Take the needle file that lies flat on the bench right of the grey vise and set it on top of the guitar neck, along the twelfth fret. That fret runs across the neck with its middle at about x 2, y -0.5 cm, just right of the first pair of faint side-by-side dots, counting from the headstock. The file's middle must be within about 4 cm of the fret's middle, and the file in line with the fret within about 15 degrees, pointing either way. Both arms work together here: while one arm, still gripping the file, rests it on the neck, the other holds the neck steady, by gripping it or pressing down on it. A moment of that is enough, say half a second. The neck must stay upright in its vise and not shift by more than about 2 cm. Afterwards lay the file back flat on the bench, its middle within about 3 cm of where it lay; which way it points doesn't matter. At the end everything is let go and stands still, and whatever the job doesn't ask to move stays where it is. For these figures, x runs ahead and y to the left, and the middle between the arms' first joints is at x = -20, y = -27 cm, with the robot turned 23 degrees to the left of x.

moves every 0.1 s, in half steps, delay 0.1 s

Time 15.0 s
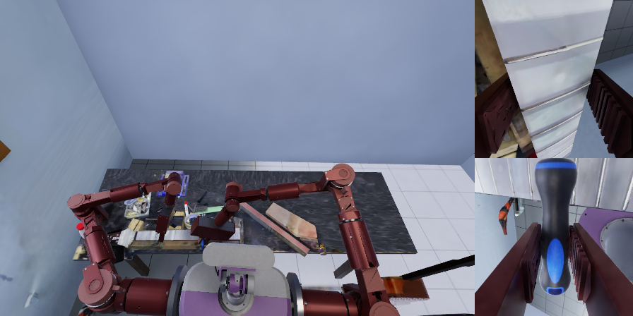C549 R464750346456590492590544503018e584655360 L417759354476584452502450413044e351700360

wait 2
R508500504502498498490e504500500
R533502510506490494490e518506505
R567504520509480487490e539516510
R598504529511470481490e557524513
R622504535513464477490e571532514
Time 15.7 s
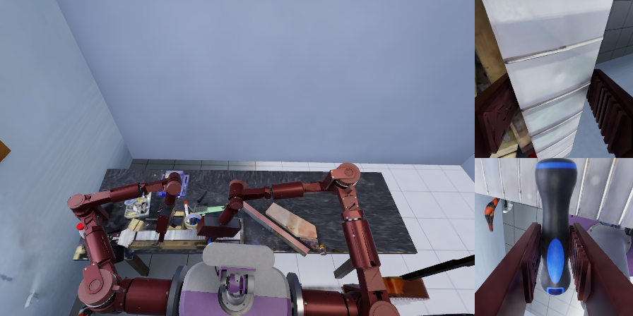C549 R477750350466594492592535518018e592658362 L417759354476584452502450413044e351700360

R642504540513460475490e583538511
R655504543511458473490e589540507
R661502541509458473490e588540501
R660500537507460474490e586540497
R650496532503464474490e576538494
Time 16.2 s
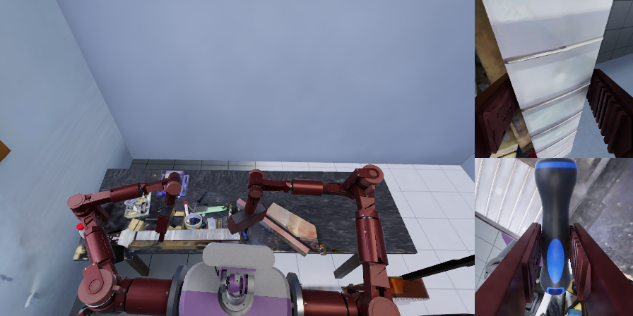C549 R513751359491599492584512553018e609666363 L417759354476584452502450413044e351700360

R629494523499472478490e564532492
R599496516499480484490e550524491
R559498509499488490490e528514494
R522498503500496496490e510506497
R504500500
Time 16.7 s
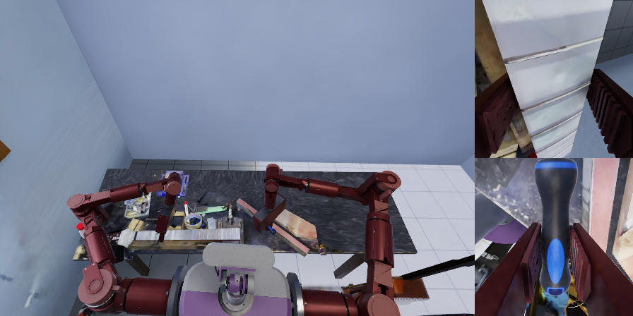C549 R539750363508599492573500569018e623673362 L417759354476584452502450413044e351700360

hold
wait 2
R500510500
R500522500
R500528500
R500528500
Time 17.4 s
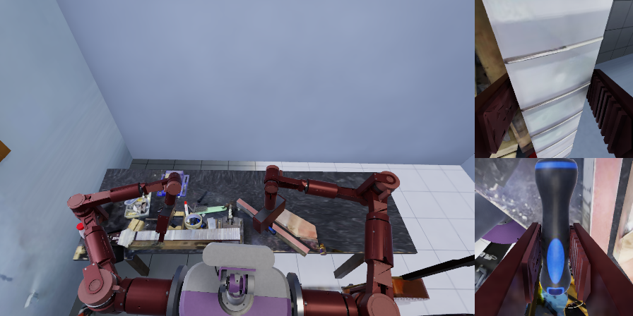C549 R539753363508599492572500569018e623674362 L417759354476584452502450413044e351700360

R500528500
R500528500
R500528500
R500528500
R500528498 Le502514500
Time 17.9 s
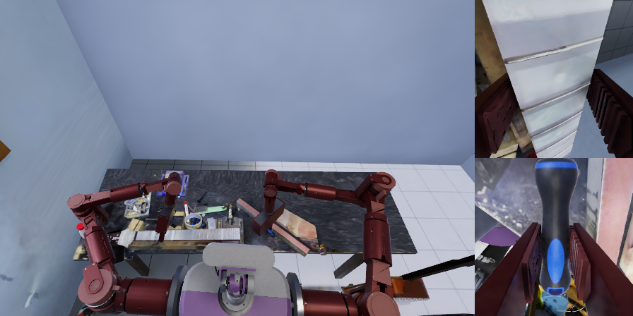C549 R539761364508599492572500569018e623678362 L417759354476584452502450413044e351700360

R500528498 Le502516500
R500528500
R502528500
R500526500
R500526500
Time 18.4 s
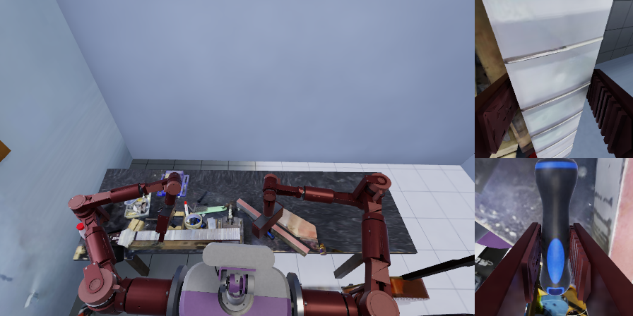C549 R539768363508599492572500569018e623682363 L417759354476584452502450413044e351701360

R500528498
R500528498
R500528500
R500528500
R500524500
